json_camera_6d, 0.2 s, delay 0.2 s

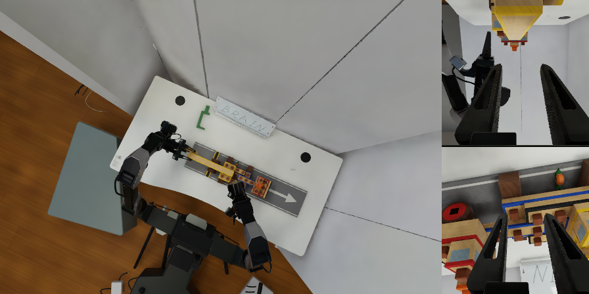R 91 242 1297, 3 -8 100, -84 -54 -2, 40. L -147 40 1256, 80 39 46, 40 -91 8, 42. Camera 1430, 0 -11 -99
{"right": {"position": [0.091, 0.242, 1.297], "rotation": [-0.541, 0.837, 0.078, -0.840, -0.542, -0.020], "gripper": 0.040}, "left": {"position": [-0.147, 0.040, 1.256], "rotation": [-0.452, -0.116, 0.884, 0.395, -0.915, 0.082], "gripper": 0.042}}

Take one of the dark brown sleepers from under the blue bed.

{"right": {"position": [0.104, 0.247, 1.316], "rotation": [-0.416, 0.898, 0.146, -0.905, -0.424, 0.031], "gripper": 0.039}, "left": {"position": [-0.144, 0.046, 1.265], "rotation": [-0.452, -0.102, 0.886, 0.401, -0.910, 0.100], "gripper": 0.042}}
